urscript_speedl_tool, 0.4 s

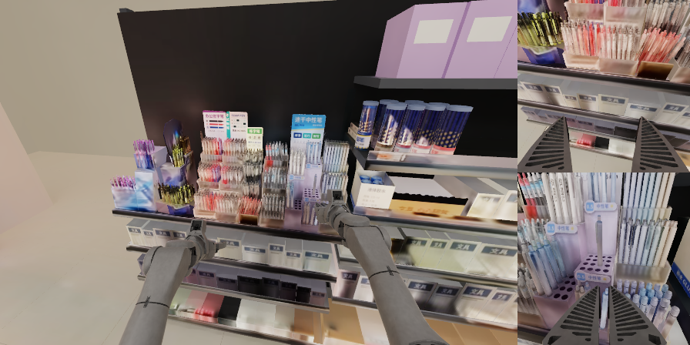R 263 525 753, 0 39 92, 100 0 0, 14. L -204 634 640, 0 64 77, 100 0 0, 119. Base. Camera 678, 0 44 90, 100 1 0

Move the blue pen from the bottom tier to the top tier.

speedl(in_tool([-0.023, -0.035, -0.070, 0.00, 0.00, 0.00]), a=5) # right
rq_move(226) # right
speedl(in_tool([0.000, 0.000, 0.000, 0.00, 0.00, 0.00]), a=5) # left
rq_move(2) # left
set_base([0.000, 0.000, 0.000])
